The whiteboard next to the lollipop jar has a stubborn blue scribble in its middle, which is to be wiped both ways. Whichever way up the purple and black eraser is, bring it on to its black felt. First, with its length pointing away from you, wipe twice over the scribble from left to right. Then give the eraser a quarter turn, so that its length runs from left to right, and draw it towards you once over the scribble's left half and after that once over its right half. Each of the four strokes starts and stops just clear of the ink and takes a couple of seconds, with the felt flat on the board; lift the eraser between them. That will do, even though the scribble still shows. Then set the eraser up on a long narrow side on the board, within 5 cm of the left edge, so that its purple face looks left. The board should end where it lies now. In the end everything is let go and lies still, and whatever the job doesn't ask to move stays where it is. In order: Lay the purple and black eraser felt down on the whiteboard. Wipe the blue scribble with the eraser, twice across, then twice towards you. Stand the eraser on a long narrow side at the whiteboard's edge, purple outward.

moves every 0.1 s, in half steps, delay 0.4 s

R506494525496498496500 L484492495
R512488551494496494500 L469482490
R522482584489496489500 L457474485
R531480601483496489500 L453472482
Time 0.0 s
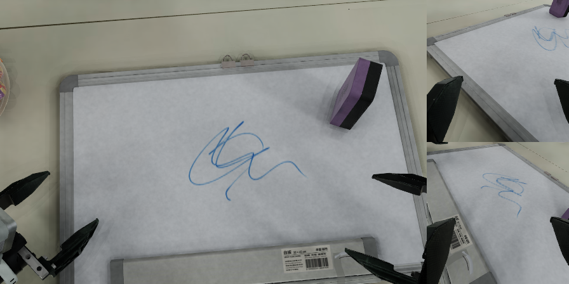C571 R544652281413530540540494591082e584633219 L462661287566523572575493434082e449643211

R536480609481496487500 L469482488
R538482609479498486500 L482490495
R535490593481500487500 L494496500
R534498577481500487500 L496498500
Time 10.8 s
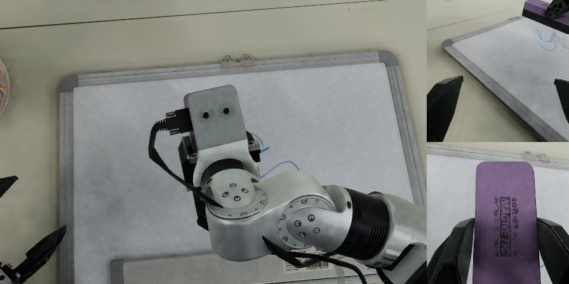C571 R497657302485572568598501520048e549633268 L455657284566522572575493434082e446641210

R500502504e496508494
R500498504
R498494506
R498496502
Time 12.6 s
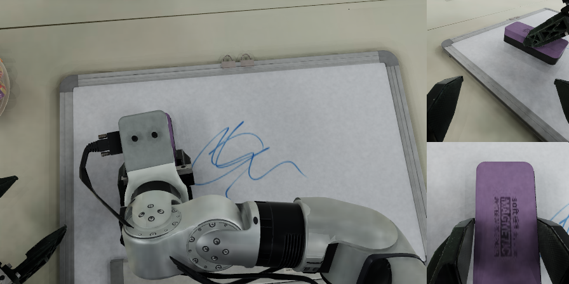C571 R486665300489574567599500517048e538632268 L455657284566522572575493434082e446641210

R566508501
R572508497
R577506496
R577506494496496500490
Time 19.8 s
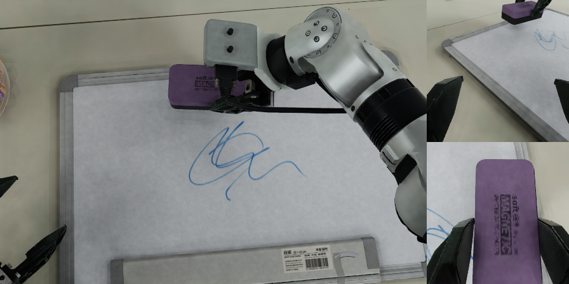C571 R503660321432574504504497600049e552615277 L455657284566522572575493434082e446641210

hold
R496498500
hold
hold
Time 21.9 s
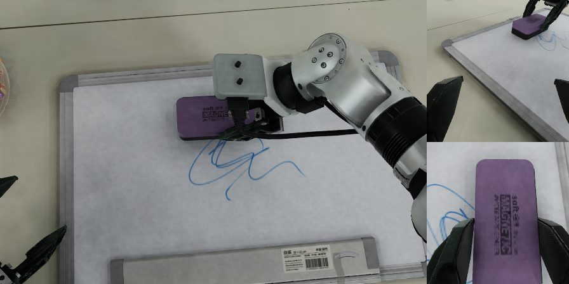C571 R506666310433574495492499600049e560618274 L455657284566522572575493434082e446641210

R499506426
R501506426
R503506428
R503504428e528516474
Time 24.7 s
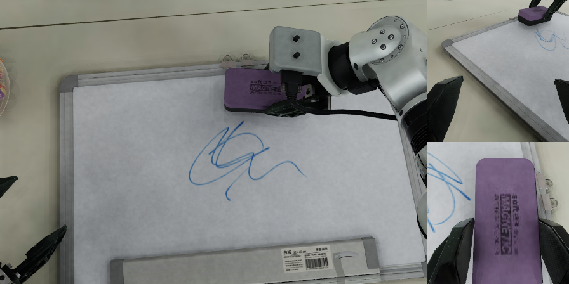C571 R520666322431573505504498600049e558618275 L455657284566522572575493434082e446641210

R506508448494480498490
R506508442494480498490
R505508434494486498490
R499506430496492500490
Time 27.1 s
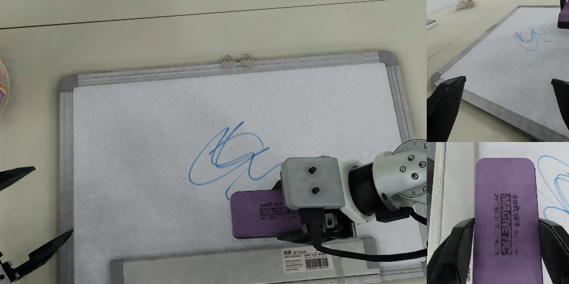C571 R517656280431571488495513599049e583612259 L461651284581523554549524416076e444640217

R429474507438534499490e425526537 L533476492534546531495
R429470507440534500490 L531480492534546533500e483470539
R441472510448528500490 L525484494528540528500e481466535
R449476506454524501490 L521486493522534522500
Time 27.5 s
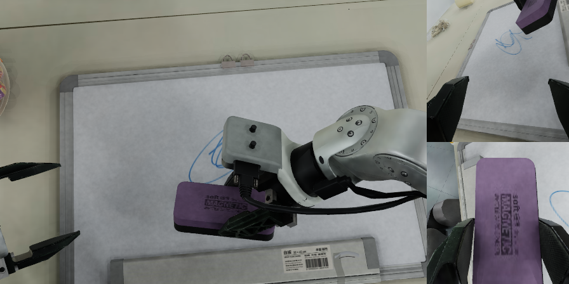C571 R501651281428564475515550585049e569616271 L468645283589531533514551415069e439635224

R473486506474516502490 L516490497513518509500
R488490501486508503490 L506494498506508502500
R498494500
hold
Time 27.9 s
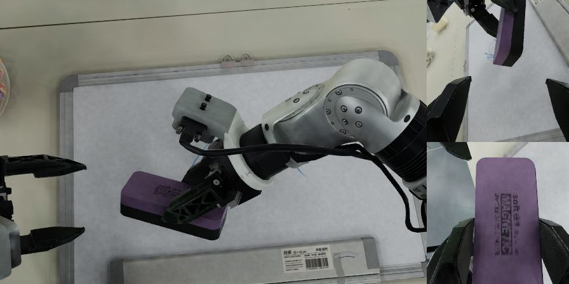C571 R491648282424558470527570566049e559618275 L472643282589542519486564424067e437632229

R498496498 L500496504
R498496498 L500496504
L500496502
hold
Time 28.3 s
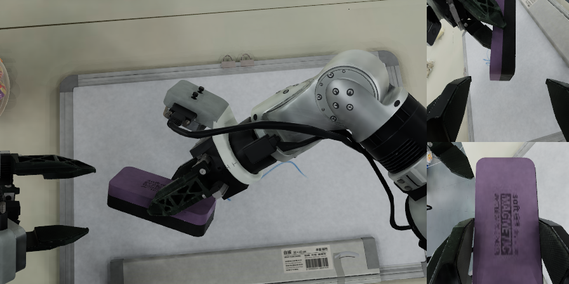C571 R489647282423556469529574561049e557618275 L472642281589543517483565426067e437632230

hold
hold
hold
hold
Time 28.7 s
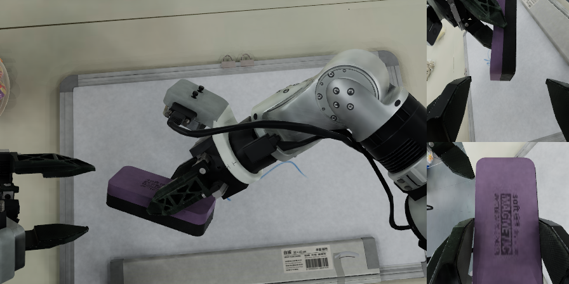C571 R489647282422555469528574561049e557618275 L472642281589542517483565426067e438632231

L524510506500500500490
L549522512500500500490
L565532515500500502486
L569536515500500504491e505506510
L545524509500500504460e499496508
L522516502498500504460
L506506500498500500465
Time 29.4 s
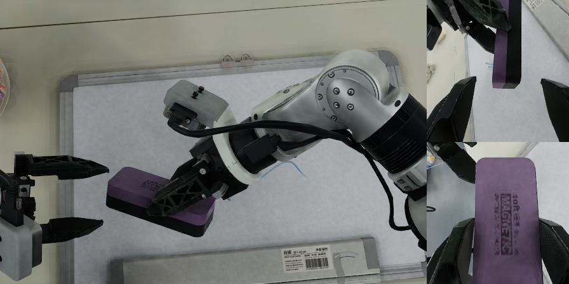C571 R489647282422555469528575560049e557618275 L480645283589541518484566427051e438633231

L502504500500500502474
L502504500500500502474
L502504500500500502474
R500498500502500500515 L502504500
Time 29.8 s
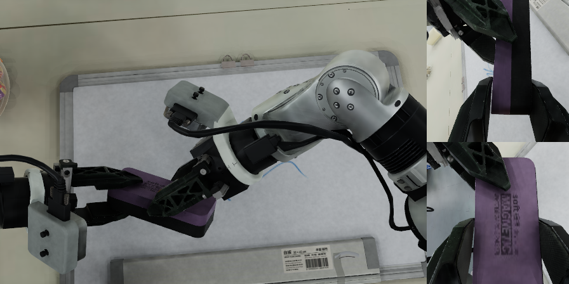C571 R489647282423555468528575560049e557618275 L484647284589542517483566426028e439634232

R498498500502500500515
R498498500500500500512
R502504500
R504504500
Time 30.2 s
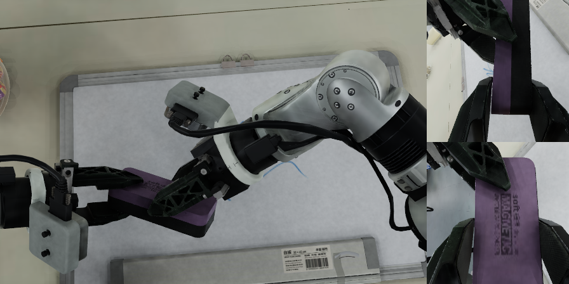C571 R489647282423555469529574560050e557618275 L484647284589543518483566427028e439634232

R504502500
hold
R545478515502500500517 L491502509494486496490
R586454528500500500517 L485504517489472491490
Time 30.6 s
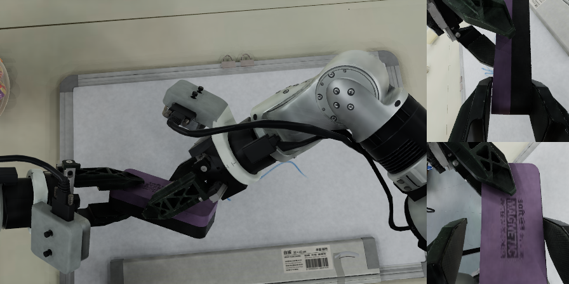C571 R489646282422554469528575560062e557618275 L484648284588544517482565426028e439634232

R620456531502498500512 L472510526481452487490
R627470519500496500505 L465512534479440486490
R585490510 L459512537477432486490
R536504501 L459510539477432486490
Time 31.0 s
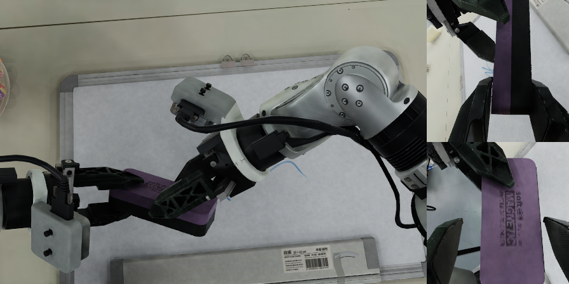C571 R496643285422555470529575560077e561615274 L484648285588542522489563423028e438634230

R502504496 L461510537475432486490
R502504500e506482498 L463508535475432486490
R502504502e506480498 L468508528473432484490
L472510522473432484490
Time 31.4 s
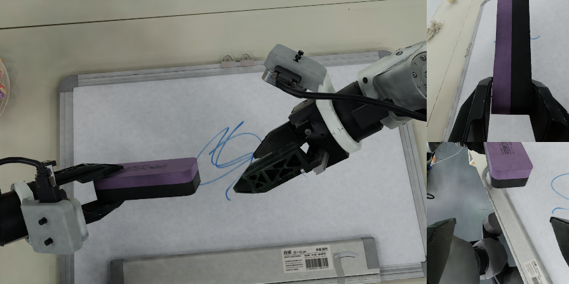C571 R512639287422554468528575560081e570608272 L477652290578540548525550417028e438633222

R502506500 L477512514473432484490
R504502502 L481514511471432486490
R504500504 L481518507471432486490
L484518503471434486490
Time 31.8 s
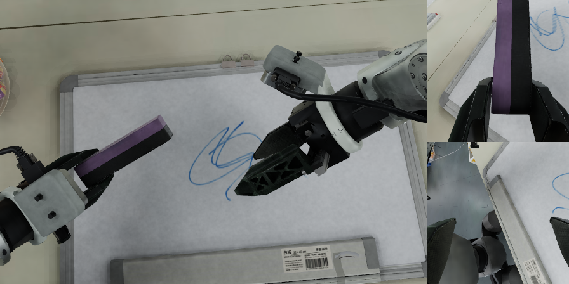C571 R512639287423554468527575561081e571607272 L471653296554543572566532432028e439634219

L482524499467434486490
Re502484498 L482524497467436488490
Re502484498 L482528493465436487490e566540581
L479532488463436489490e542514559
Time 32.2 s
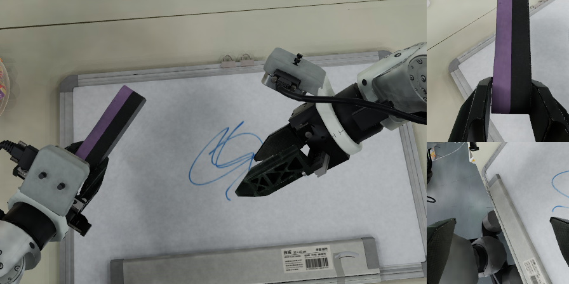C571 R512640287423555468528574561081e571606272 L469654299530549582589517457028e444640223

L489542487469456488490
L503548492479470486490
L502542496488486495490
L498534498494492502490e486498479
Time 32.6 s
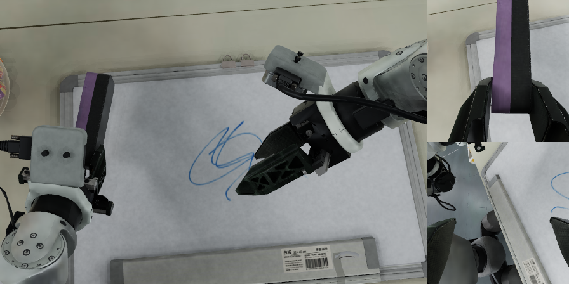C571 R512639287423555468527574561081e571605272 L465656300500561579600506496028e455648234

L500522498e470490478
L506514500
L512506503500502498524
L506506498500502500524
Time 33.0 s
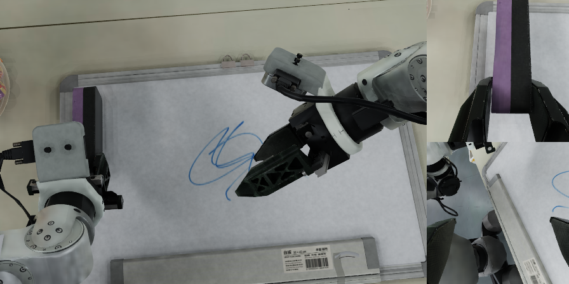C571 R512639287423555468528575561081e571605272 L465663299494568573600499509028e458650236

L504506498500502502519
L502504498
L502502498
hold
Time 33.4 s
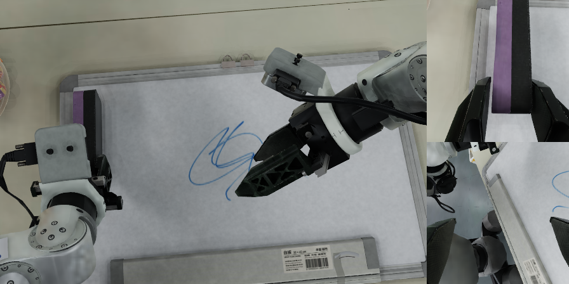C571 R512639287423555468527574561081e571605272 L465664299494568573600499509047e455649234

hold
L503474484506500500509
L502446470512500501509
L507426458516502499513e453472479
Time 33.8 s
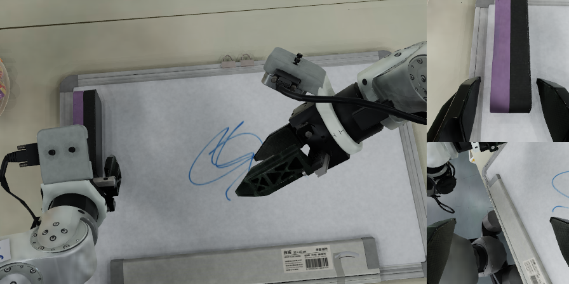C571 R512639287423555468528574561081e571605272 L465665299494568573600500509050e455649233

L509422457516502499509e440460475
L512448471510502497500
L517478487505502492500
L504498496
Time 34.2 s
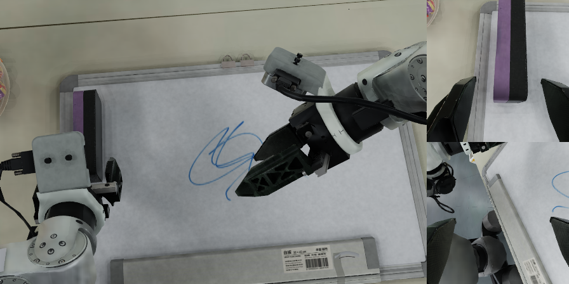C571 R512639287423555468527574561081e571605272 L464657295491563577600502510062e452647232

hold
hold
hold
hold
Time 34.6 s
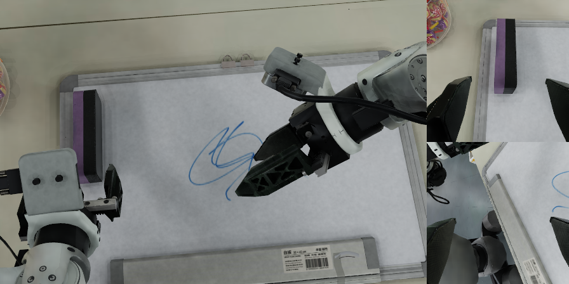C571 R512639287423555468528574561081e571605272 L466651292492559580600501509066e447644229

hold
hold
hold
hold
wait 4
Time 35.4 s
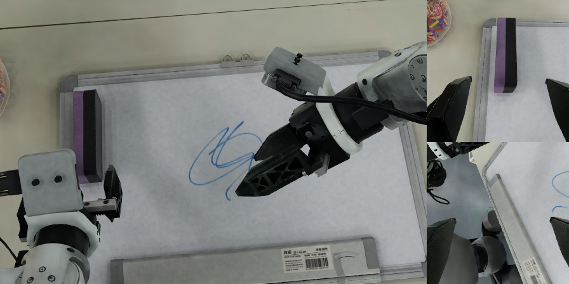C571 R512639287423555468528574561081e571605272 L466651292492559580600500509066e447644229

hold
hold
hold
hold
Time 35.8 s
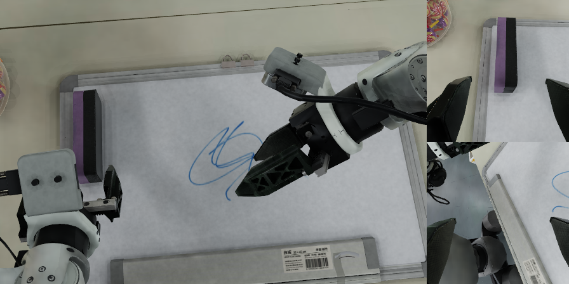C571 R512639287423555468528574561081e571605272 L466651292492559580600500509066e447644229

done
